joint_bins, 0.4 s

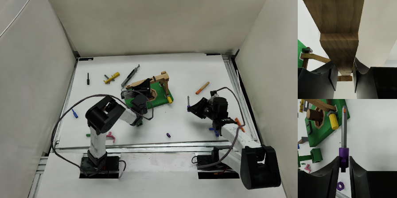R joints 4 59 18 9 -24 42, 273 -192 104, 74 46 -49, -4 -69 -72, 16. L joints -43 113 42 70 -45 -91, 419 51 168, 100 4 1, -1 1 100, 24. Camera -191 23 964, 53 2 -85, -1 -100 -3

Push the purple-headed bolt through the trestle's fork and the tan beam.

117 161 120 202 82 174 0 128 128 128 128 128 128 0
